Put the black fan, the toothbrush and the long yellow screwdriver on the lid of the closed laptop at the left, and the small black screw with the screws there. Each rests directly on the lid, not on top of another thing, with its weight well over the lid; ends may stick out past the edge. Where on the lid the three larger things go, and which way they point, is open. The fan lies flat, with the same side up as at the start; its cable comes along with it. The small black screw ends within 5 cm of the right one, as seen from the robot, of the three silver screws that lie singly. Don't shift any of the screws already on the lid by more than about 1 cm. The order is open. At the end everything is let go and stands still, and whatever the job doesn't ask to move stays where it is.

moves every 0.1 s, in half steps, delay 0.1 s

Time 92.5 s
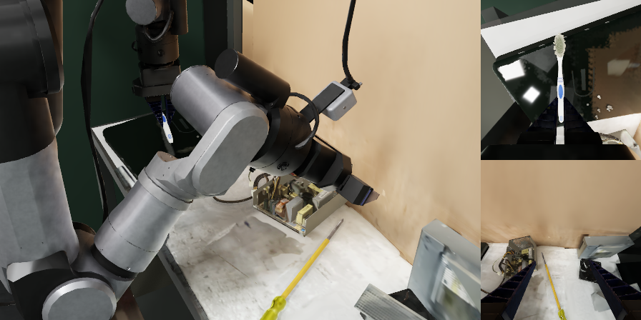C535 R544621417568557546556501417104e453618363 L459664522500600501596500529012e400564534

L498512504
L498512504
L499512503
L499508503
L498504501
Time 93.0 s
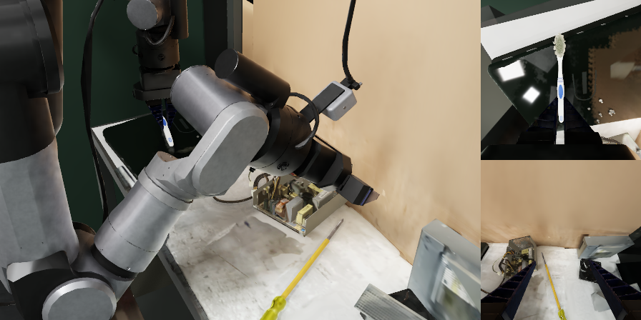C535 R544621417568557546556501417104e453618363 L459667522500600501596500529012e400565534

hold
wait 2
L498502501500500500516
L500500500500500500516
L500500500500500500513
hold
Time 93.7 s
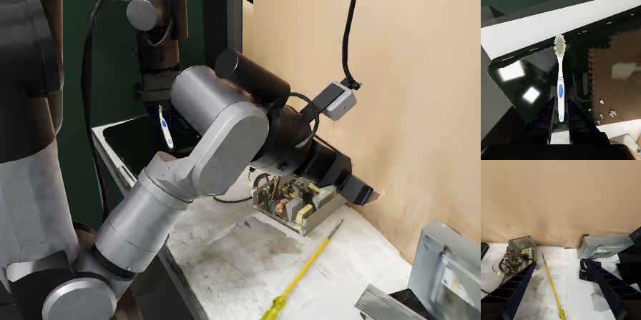C535 R544621417568557546556501417104e453618363 L458667523500600501596500529026e400565534

hold
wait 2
L503462493500502500500
L507422486500504500500
L522440471501518497500
L527480457501532497500
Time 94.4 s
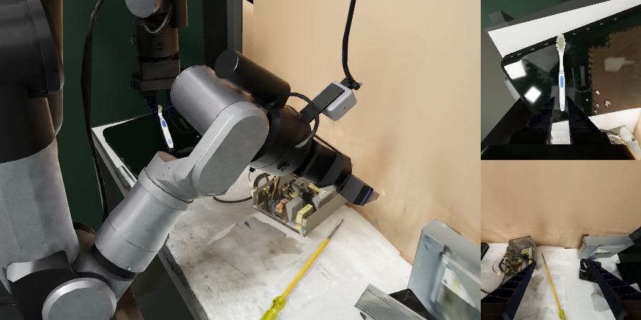C535 R544621417568557546556501417104e453618363 L459659521499600501597500526026e400562535

L525504443500538500500
L527508442500536500500
L527510439498536501500
L527510442500536500500
L528510444500534500500
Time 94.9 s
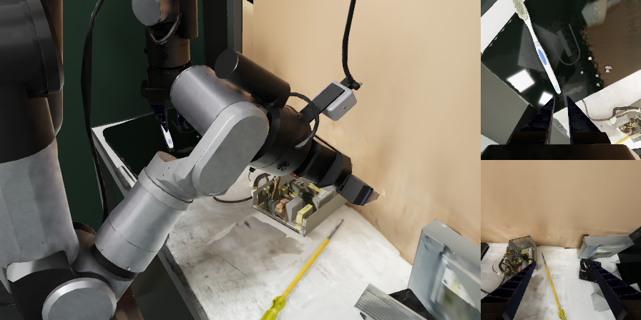C535 R544621417568557546556501417104e453618363 L467660505500600501600500490026e410567532

L527510442500534500500
L528510444500536500496
L528512444500536500500
L529512445500534500500
L526510445501534502500
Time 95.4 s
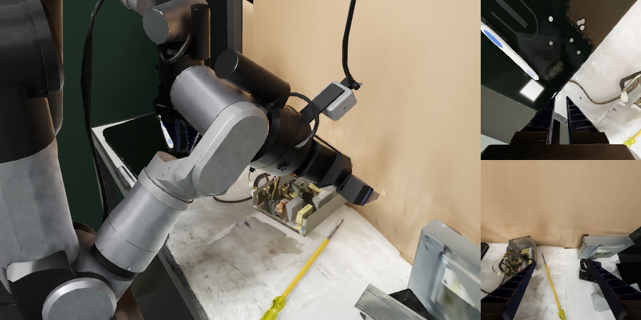C535 R544621417568557546556501417104e453618363 L473663491501600500592500461024e421572527

L525510450502532499500
L523508459500526500500
L517506467500520500500
L510502482500512500500
L506504487501510502500
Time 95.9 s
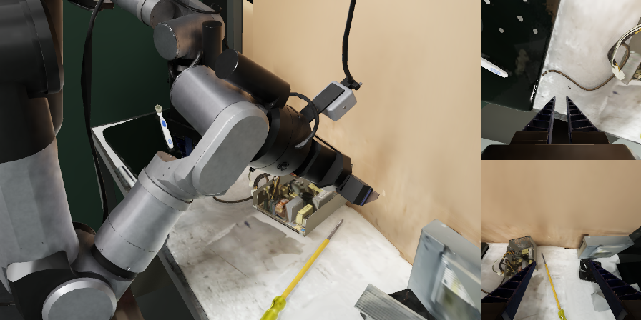C535 R544621417568557546556501417104e453618363 L478665480501600500580499440024e430576521

L507504486501510502500
L509504480500510500500
L507502488500508500500
L505502490500508500500
L505502492500506500500
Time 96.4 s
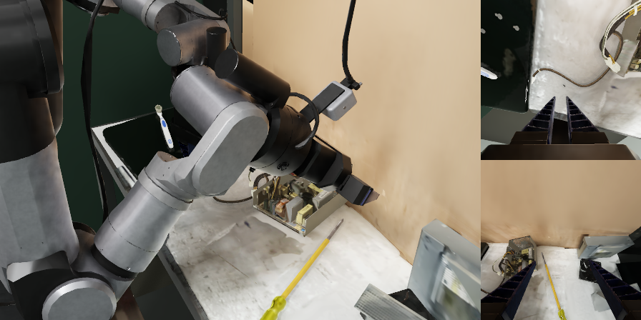C535 R544621417568557546556501417104e453618363 L480666476501600500575500434024e434577518

L503502491500506500500
L506500491502506499500
L506500491502506499500
L502500496
hold
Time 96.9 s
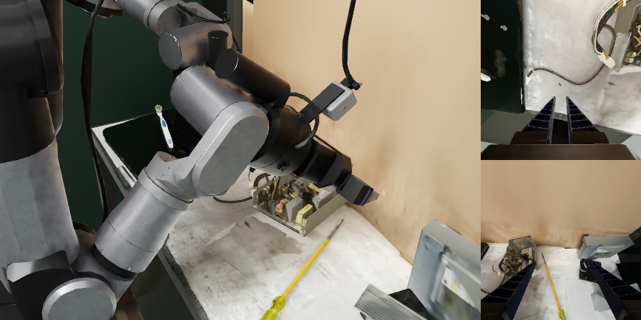C535 R544621417568557546556501417104e453618363 L481666474501600500571500430024e435578517

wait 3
L501504502
L501508502500504500500
L500512500
L500510500498502501500
L498510501498504501500
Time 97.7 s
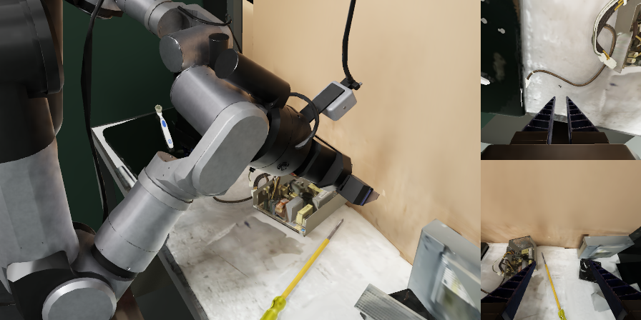C535 R544621417568557546556501417104e453618363 L482668474501600501570500428024e436578516

L499510498
L497512499500502500500
L499510498
L497510499500504500500
L499512498
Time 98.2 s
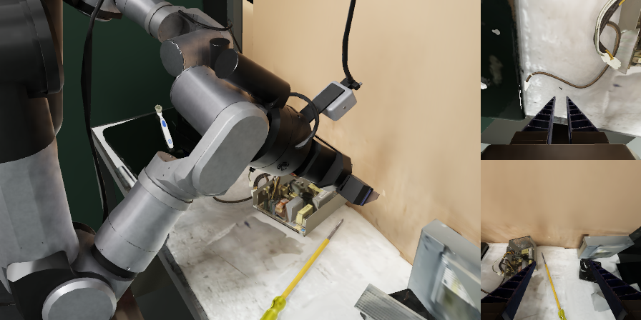C535 R544621417568557546556501417104e453618363 L481670475501600501568500427024e435579516

L498514501498502501500
L500510500
L499510498
L498512497
L497512499
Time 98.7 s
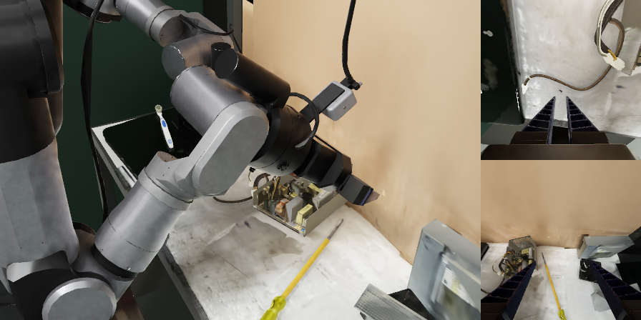C535 R544621417568557546556501417104e453618363 L482672475501600501567500425024e436580515

L499510498
L499510498
L499512498
L499512498
L499510498
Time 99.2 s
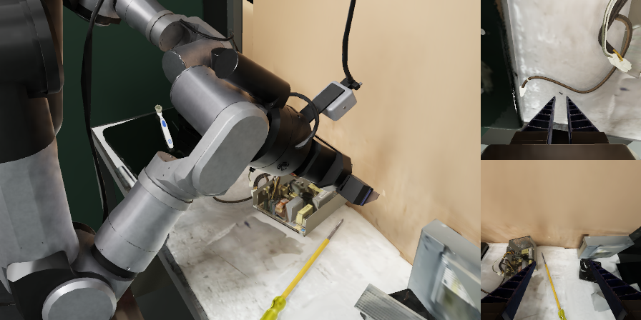C535 R544621417568557546556501417104e453618363 L481675475501600501567500425024e435581515

L499508498
L499508498
L499508498
L499506498
L499506498
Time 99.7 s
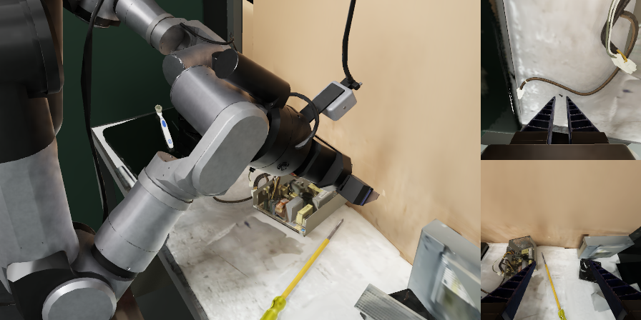C535 R544621417568557546556501417104e453618363 L481676475501600501567500425024e435582514

L499508498
L499508498
L499506498
L500500500
hold
L500498500
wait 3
L500502500
L500502500500500500495
L500502500500500500495
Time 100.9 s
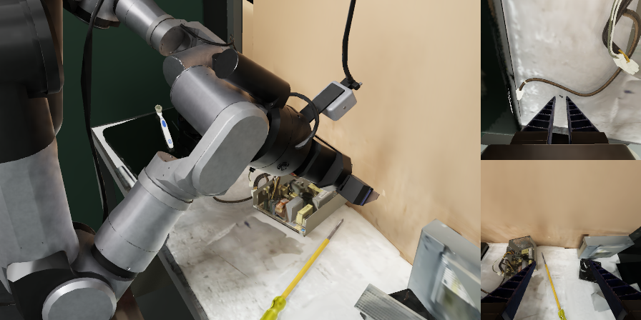C535 R544621417568557546556501417104e453618363 L481677475501600501567500425023e435582514

L500500500500500500494
L500500500500500500494
L500502500500500500494
L500500500500500500494
L499500498500500500495
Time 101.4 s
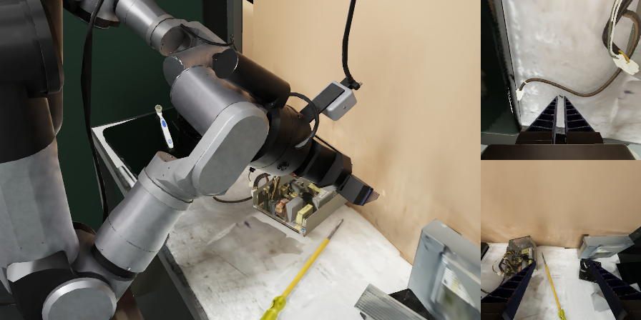C535 R544621417568557546556501417104e453618363 L481677475501600501567500425013e435582514

L499500498500500500495
L499500498500500500495
L499500498500500500495
L499500498500500500495
L500500500500500500495
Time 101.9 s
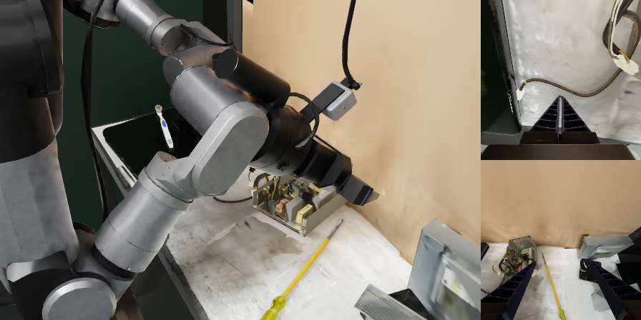C535 R544621417568557546556501417104e453618363 L481677475501600501567500425007e435581515

L500500500500500500495
L500488500500500500507
L500476500
L496444512
L494420523
L501446516
L505480504
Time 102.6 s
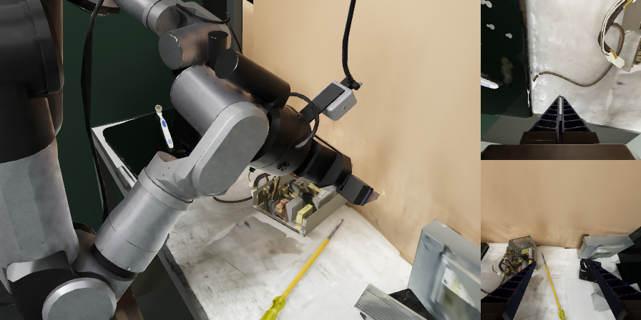C535 R544621417568557546556501417104e453618363 L480666478501600501567500425007e433576519

hold
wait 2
L501492528
L502490554
L503490567
L501490564
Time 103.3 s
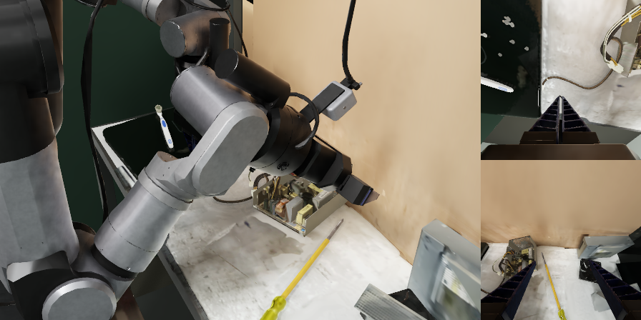C535 R544621417568557546556501417104e453618363 L480664484500600501566500425007e431574521

L502490565
L504490564
L502494539
L503498534
L501500535
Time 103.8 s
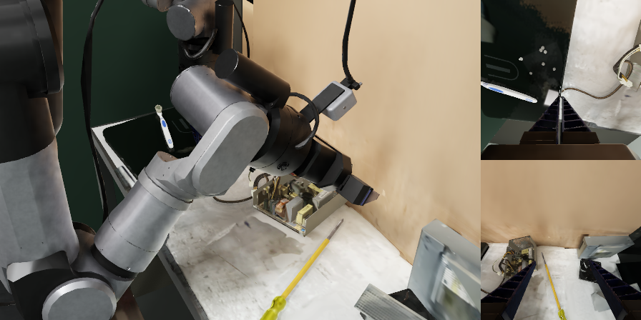C535 R544621417568557546556501417104e453618363 L480662498500600501566500425007e426570525

L501500542
L501502523
L501510513
L500518507
L499520506
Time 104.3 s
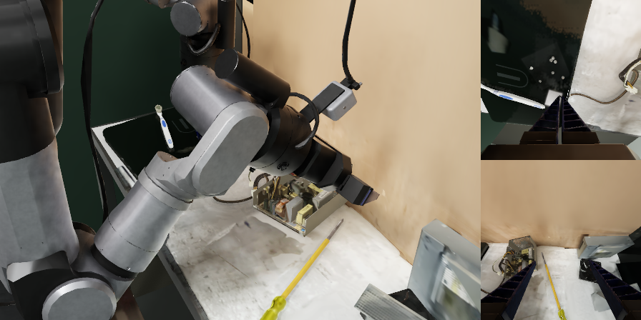C535 R544621417568557546556501417104e453618363 L481663504501600501566500425007e425570526

L497518507
L499514506
L499512506
L498512504
L498514504
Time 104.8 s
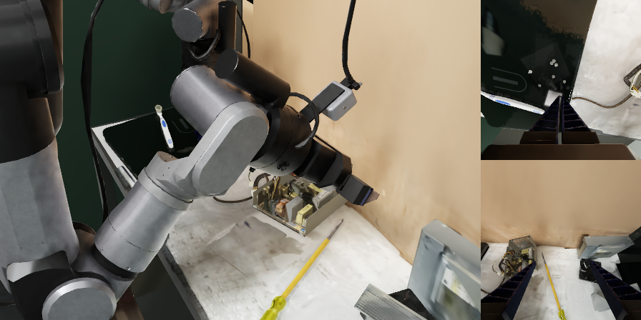C535 R544621417568557546556501417104e453618363 L481666505501600501567500425007e425571526

L498514504
L499508503
L499504503
hold
hold
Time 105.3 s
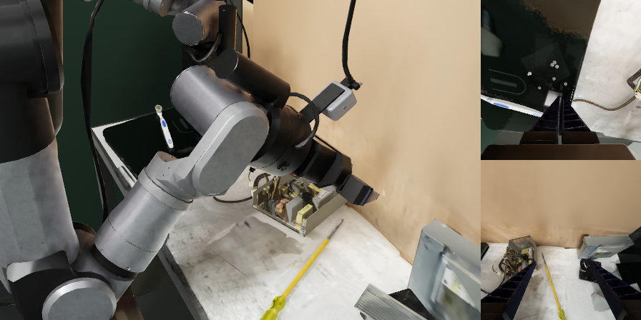C535 R544621417568557546556501417104e453618363 L481668506501600501567500425007e425572525

L498502501500500500514
L498502501500500500507
hold
hold
hold
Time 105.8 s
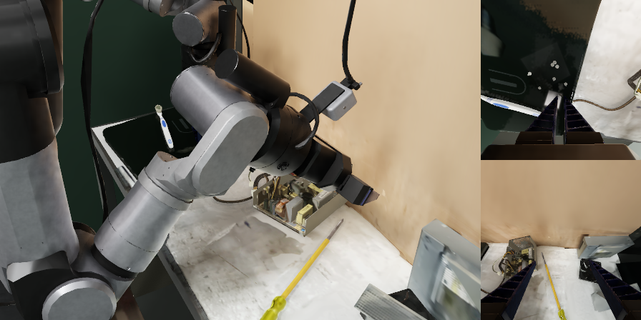C535 R544621417568557546556501417104e453618363 L481668506501600501567500425014e424570526

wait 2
L497452507500502500500
L495404510502504499500
L492388536505514490524
L479400552506526484524
L469408566509528485536
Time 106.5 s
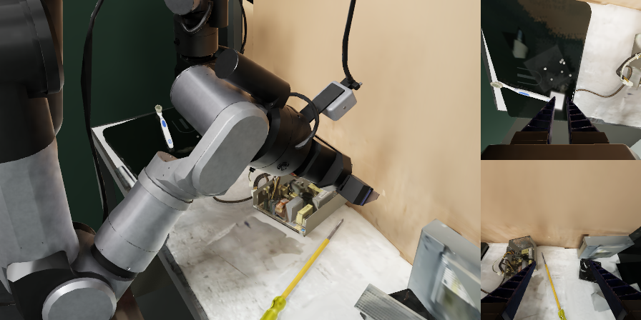C535 R544621417568557546556501417104e453618363 L477649514506600504559500419036e416560531

L469410563506528484524
L469410563506528484534
L469410566509528485523
L469412566509528485534
L468412568508526483523
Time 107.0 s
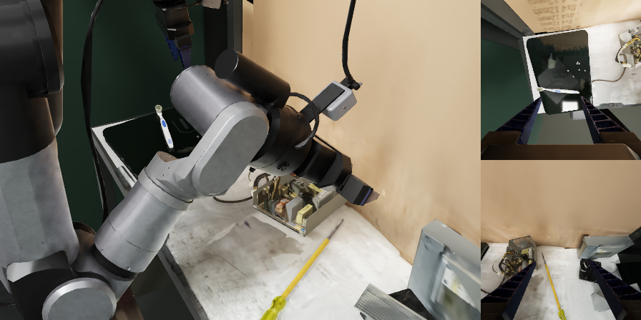C535 R544621417568557546556501417104e453618363 L469628530519598507537499407085e397544535

L483448540505514490513
L497484509
L501500494
hold
hold
